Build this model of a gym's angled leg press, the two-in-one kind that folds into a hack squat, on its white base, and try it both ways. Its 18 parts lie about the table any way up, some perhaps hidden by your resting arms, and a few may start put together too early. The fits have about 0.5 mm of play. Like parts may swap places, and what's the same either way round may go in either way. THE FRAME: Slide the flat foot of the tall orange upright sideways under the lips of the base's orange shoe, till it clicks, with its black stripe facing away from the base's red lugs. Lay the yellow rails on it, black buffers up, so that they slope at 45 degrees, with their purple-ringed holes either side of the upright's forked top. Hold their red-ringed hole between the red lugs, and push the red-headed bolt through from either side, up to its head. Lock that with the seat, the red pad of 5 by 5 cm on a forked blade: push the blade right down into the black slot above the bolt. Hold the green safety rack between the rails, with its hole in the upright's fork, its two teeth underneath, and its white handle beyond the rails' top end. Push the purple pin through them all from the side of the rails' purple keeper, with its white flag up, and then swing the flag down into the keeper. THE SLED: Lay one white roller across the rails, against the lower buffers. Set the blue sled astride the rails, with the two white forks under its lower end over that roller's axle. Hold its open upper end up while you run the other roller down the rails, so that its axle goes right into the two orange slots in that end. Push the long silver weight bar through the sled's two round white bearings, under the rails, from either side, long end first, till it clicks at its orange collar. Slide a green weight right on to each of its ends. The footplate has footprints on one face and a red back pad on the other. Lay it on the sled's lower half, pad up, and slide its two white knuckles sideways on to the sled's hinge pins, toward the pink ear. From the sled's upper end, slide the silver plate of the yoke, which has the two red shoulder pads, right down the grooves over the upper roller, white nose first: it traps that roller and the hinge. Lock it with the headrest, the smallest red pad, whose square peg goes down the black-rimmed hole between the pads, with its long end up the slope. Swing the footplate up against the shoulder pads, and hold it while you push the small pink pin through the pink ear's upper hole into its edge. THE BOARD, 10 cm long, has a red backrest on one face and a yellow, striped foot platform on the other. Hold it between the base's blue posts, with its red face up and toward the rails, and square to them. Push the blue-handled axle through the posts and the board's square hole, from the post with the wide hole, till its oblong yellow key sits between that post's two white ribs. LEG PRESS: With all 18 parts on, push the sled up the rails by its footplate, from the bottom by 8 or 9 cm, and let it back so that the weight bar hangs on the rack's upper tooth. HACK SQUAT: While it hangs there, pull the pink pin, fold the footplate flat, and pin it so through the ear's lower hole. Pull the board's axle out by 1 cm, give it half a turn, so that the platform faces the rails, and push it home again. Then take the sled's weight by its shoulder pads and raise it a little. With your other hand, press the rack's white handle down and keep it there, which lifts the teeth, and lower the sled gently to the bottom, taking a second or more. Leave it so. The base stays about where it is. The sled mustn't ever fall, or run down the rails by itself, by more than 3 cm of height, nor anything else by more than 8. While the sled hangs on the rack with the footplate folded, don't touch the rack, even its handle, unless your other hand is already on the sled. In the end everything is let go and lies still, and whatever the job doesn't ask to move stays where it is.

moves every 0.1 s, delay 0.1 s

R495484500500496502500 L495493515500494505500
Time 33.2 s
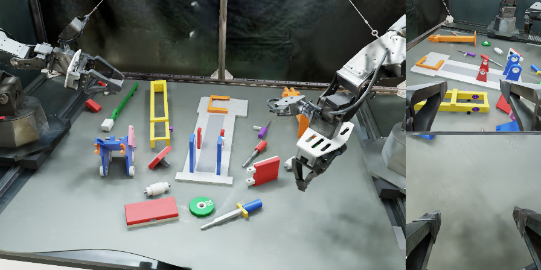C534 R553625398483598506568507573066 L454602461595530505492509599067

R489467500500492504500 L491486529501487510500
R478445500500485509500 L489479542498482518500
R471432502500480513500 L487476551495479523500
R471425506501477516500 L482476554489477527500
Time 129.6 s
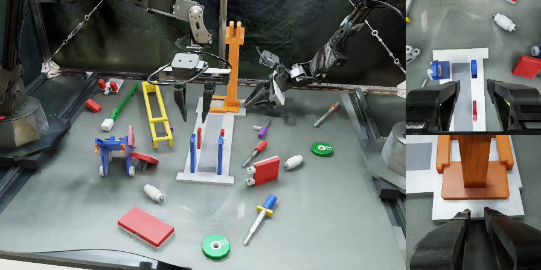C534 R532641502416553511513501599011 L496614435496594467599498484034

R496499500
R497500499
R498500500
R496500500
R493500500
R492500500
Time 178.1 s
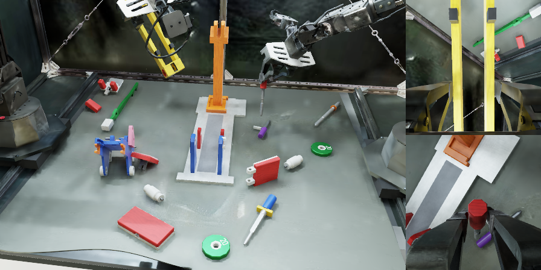C534 R540611481446574540580531552015 L470576485481577560584482551048

R482499473529465507490 L564529465491532507490
R482501462526464508490 L561532461491531506490
R484504445523460508490 L557536463491530505490
R488507434520459509490 L554538465492529505490
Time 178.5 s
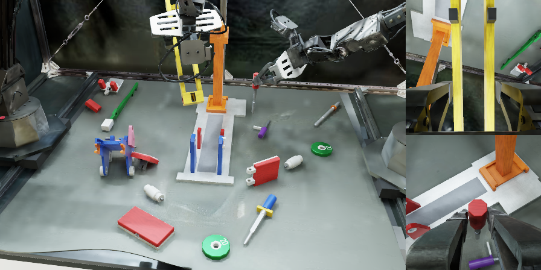C534 R533609474424553537550511586015 L492589473494582556599497515048

R494508439514466508490 L542535478494522503490
R499508447508474507490 L530532491496516501490
R502510467503485502490 L517521501497509500490
R502510482500493500490 L508512508499504499490
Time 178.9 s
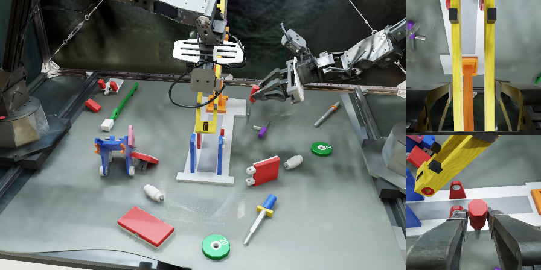C534 R530608456409538514515498599015 L506603466504586551599502489048

R502509492500497498490 L501508512
R502509494 L500506512
R503510494 L499502509
R502509495 L498499505
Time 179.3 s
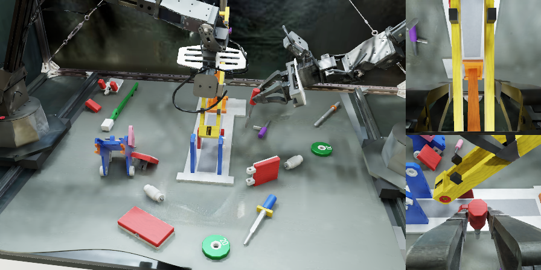C534 R530608454408538512511496599015 L508607469505587550599502487048

R502509495 L498498502
R502509495 L498497502
R502509495 L498495502
R502509495 L498495502
R502507496 L498495502
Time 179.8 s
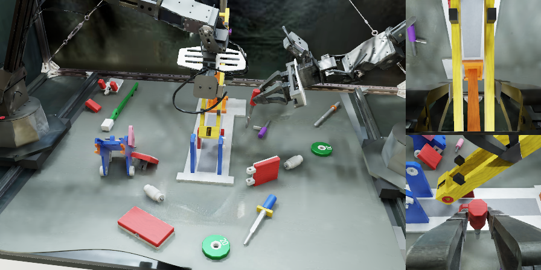C534 R530609454408538511511497599015 L508608469505587550599502487048

R502505497 L498495502
R501502498 L498495502
R501502499 L498495502
L498496502
L499495501
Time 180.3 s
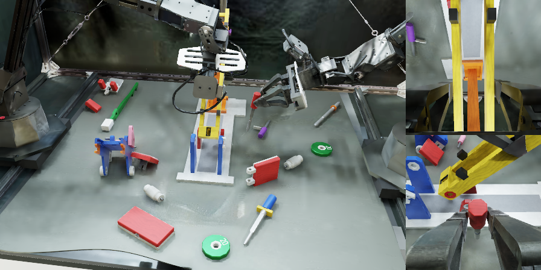C534 R531610453409539511510497599015 L508608469505587550599502487048

L499495501
L499495501
L500494501
L500494501
L500494501
L500494501
L500495500
L500495500
L500494501
L500494501
L500494501
L500494501
L500495500
R500497498508496497490 L500494501
R502493495518491493490 L500494501
R504498495532484488490 L500494501
R504502497542479485490 L500494501
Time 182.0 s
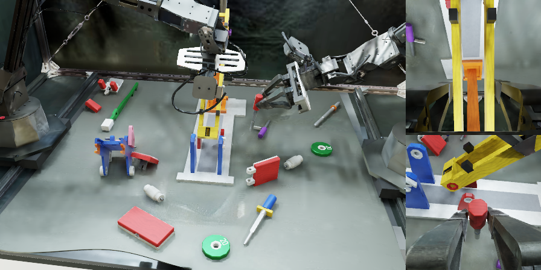C534 R532611452411544509502483599015 L508608469504586550599503487048

R506509499548475484490 L500494501
R507512500549473483490 L500495500
R509515500549471483490 L500496500
R510516499547470482490 L500497500
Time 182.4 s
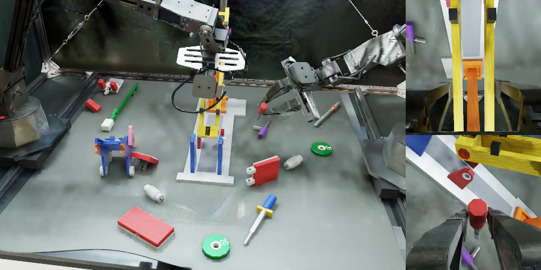C534 R535615450419558511463435567015 L508608469505586550599502487048

R511517498545468481490 L500497500
R513520497544467480490 L500498500
R515521498544465480490 L500498500
R515521498543464480490
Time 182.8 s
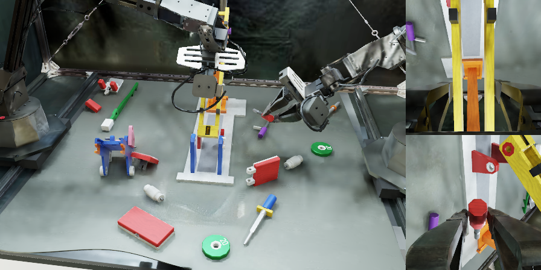C534 R539621449428568515431428500015 L508608469505586550599502487048

R515521498541463479490
R515520498540462478490
R513519499539460477490
R513518500538459477490
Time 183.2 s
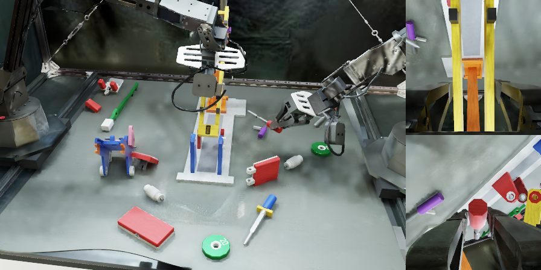C534 R543627448439576521433464435015 L508607470505586550599502487048

R510516501534462477490
R508515501531465478490
R498511503524473483490
R488506505519478487490
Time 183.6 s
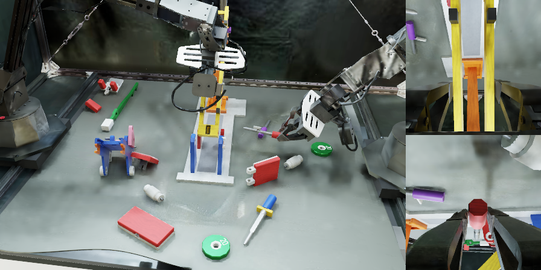C534 R547634447450582526471513405015 L508607470505586550599502487048

R484501505511487493490
R483499505506494497490
R482497504503499499490
R483497504
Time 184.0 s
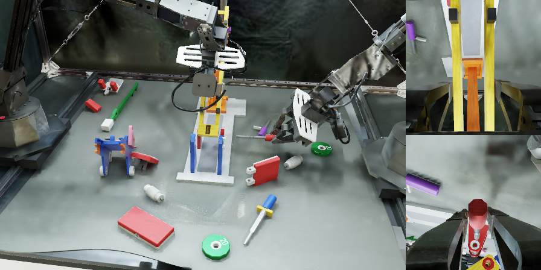C534 R543635448453584529488526404015 L508607470505586550599502487048

R488497503
R493497503
R495497503
R496496502
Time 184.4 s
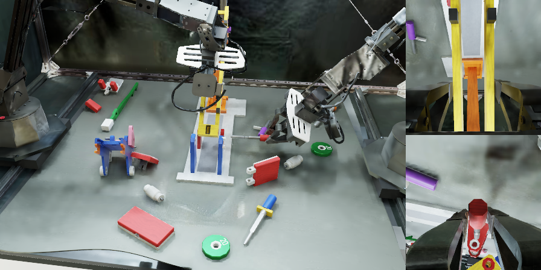C534 R540636448454584529488526404015 L508607470505586550599502487048

R497496502
R496496502
R496496503
R496496503
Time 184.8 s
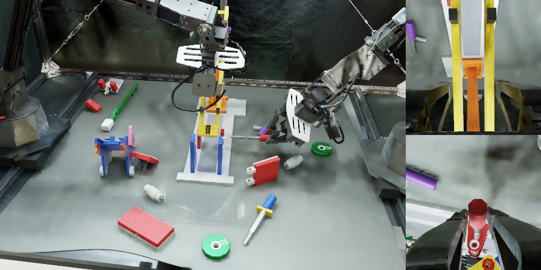C534 R540636448454584529488526404015 L508607470505586550599502487048

R496496503
R496496503
R496496503
R498498502
R499498501
hold
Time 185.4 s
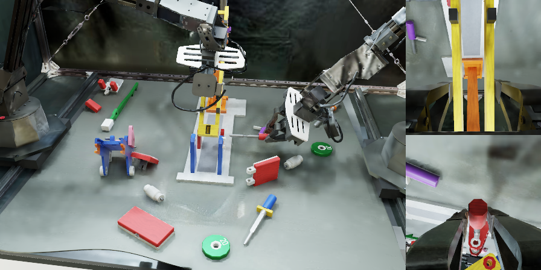C534 R540635449454584530488527405015 L508607470505586550599502487048

hold
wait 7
L501499501
L502499501
L502499501
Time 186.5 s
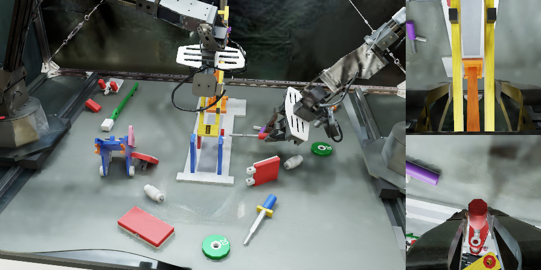C534 R539635449454583530488528405015 L508607470505586550599502487048

L503499501
L503500501
L502500501
L502501501
L502500501
L502501501
L502500501
L502500501
L502500501
L502501501
L502501501
L501502501
L501502501
L501502501
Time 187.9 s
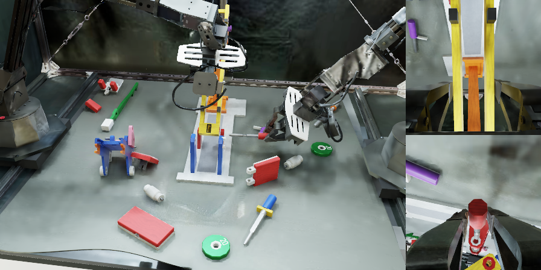C534 R539635449453583530488528405015 L508606470506586550599501487048

L500503500
L500503501
L500503501
L500503501
L500503501
L500503501
L500503500
L500503500
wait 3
L500503502
L500504504
L500505503
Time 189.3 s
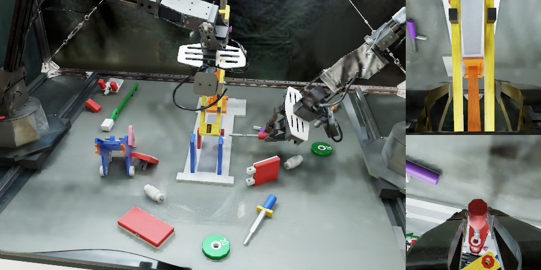C534 R539635449453583530488528405015 L508607470506586550599501487048

L499504502
L498504500
L498503500
L498503500
L498503500
L498503500
L498503500
L498503500
L498503500
L498502500
L498503500
L498503500
L498503500
L498503500
L498503500
L498503500
L498503500
L498503500
L498502500
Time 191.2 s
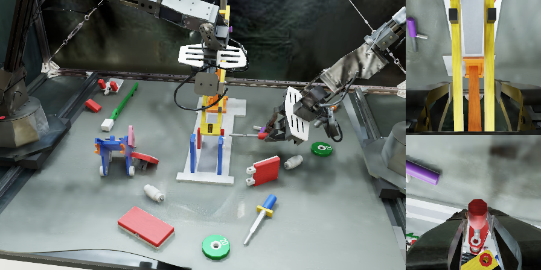C534 R539635449453583530488528405015 L509607471506586550599501487048

L498501500
hold
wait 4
L500502502
L501504503500499500490
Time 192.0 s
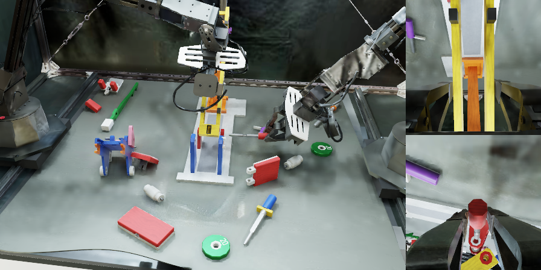C534 R539635449453583530488528405015 L508608471505586550599502487048

L501504504
L500503504
L500501501
hold
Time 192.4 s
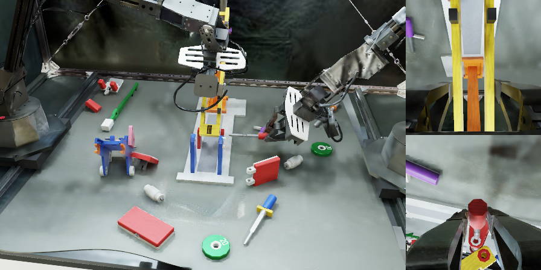C534 R539635449453583530488528405015 L508609472505586550599502487048

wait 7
L500503502
L501505504
L501505505
L500505508
L501505507
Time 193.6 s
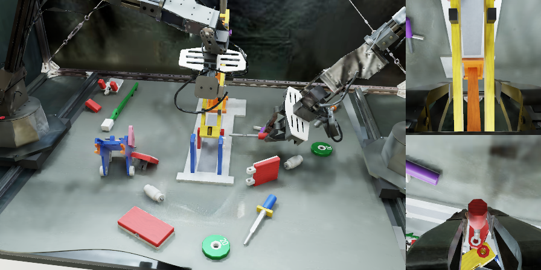C534 R539635449453583530488528405015 L509610473505586550599502487048

L501505506
L501505506
L501505506
L500504506
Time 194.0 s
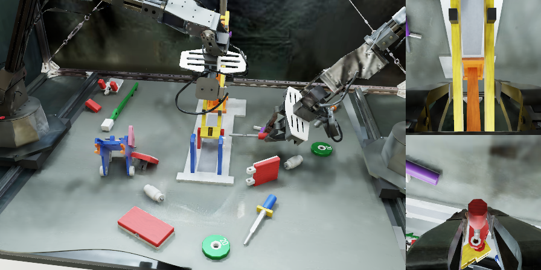C534 R539635449453583530488528405015 L509612475505586550599502488048

L500504506
L500502503
L500501502
hold
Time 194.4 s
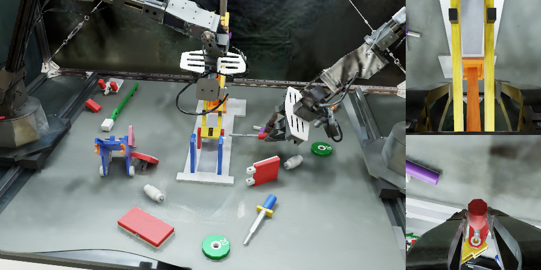C534 R539635449453583530488528405015 L509613476505586550599501488048

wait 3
L500500500
L500499500
L500498500
L501498500
hold
L501498500
L501498500
hold
L501498500
L501498500
hold
L501498500
hold
L501498501
hold
hold
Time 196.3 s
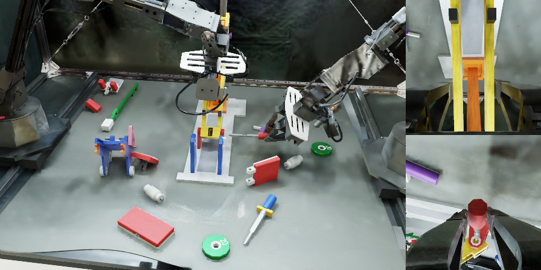C534 R539635449453583530488528405015 L509613476505586550599502487048

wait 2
R498500501500500501504
R496501501
R495501501
R495501502500501501500
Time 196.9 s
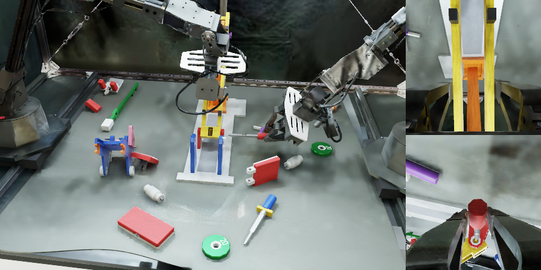C534 R539635449453583530488528405015 L509613476505586550599502487048

R496500502
R497500501
hold
hold
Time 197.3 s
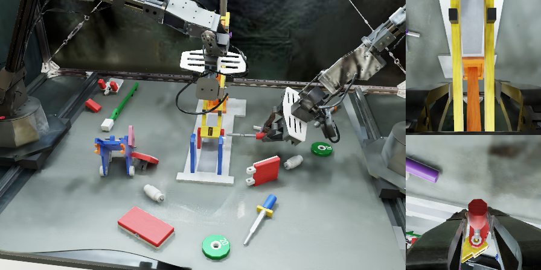C534 R538635449452582530488528405015 L509613476505586550599502487048

hold
R498500501
R498500501
R498500501
